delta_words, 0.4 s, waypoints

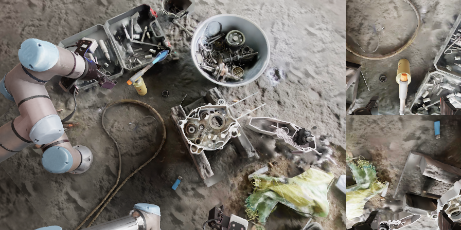R 188 680 -192, 33 88 34, -70 -1 72, 87. L -257 723 312, 25 94 24, -70 1 71, 87. Camera 1097, 0 98 21, 100 0 0

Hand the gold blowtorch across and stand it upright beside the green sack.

L right 77 down 82 away 63 tipnear 14 cw 2 tipleft 15
